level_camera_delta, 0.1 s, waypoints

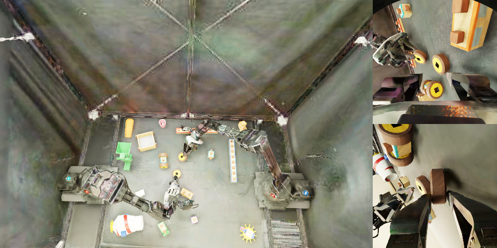R 12 1210 396, -56 55 -63, 51 82 26, 19. L -45 1188 245, 19 53 82, -29 83 -47, 44. Camera 1244, 1 90 44, 100 -2 0

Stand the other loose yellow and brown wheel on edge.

R499494506501500503481 L499500500500500500501
